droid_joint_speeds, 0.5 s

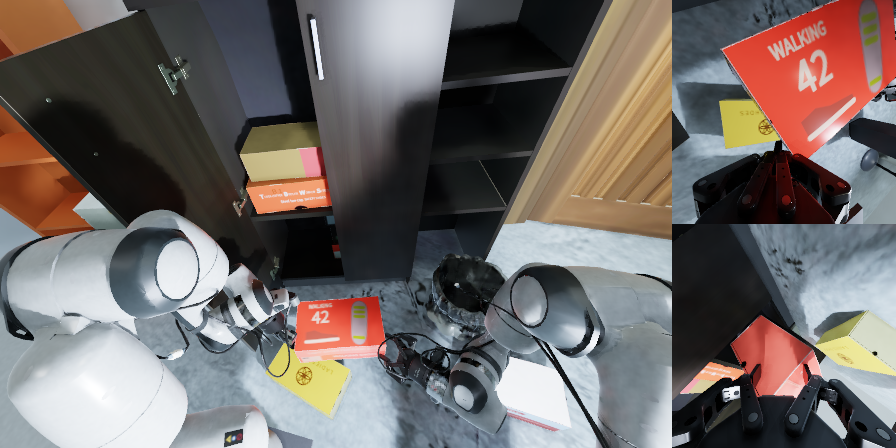R joints 2 51 14 -142 133 105 -60, 368 34 273, 44 86 -26, -74 18 -65, 70. L joints 24 14 -13 -158 -35 154 61, 297 321 309, -16 -35 -92, -23 -90 38, 0. Camera 48 2 1218, 64 25 -73, 24 -96 -12

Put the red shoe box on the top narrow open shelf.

[-0.10, -0.34, -0.02, -0.04, -0.12, 0.14, 0.30, 0.22, -0.09, -0.19, -0.05, 0.17, 0.05, -0.24, -0.25, 1.00]
